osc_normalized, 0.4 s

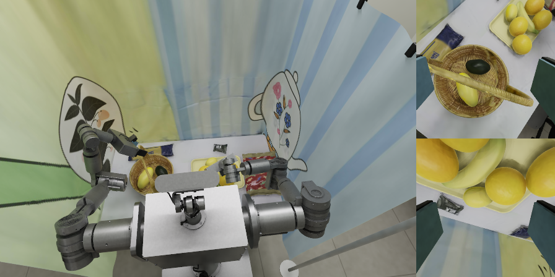R 377 -111 175, 41 13 -90, -42 91 -6, 72. L 436 260 332, 19 -49 -85, -78 -60 17, 79. Camera -194 -42 1269, 57 -3 -82, -10 -99 -3

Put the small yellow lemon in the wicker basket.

[-0.110, -0.458, 0.048, -0.266, 0.059, -0.140, -0.79, 0.109, -0.647, -0.274, -0.170, -0.066, 0.023, -0.95]
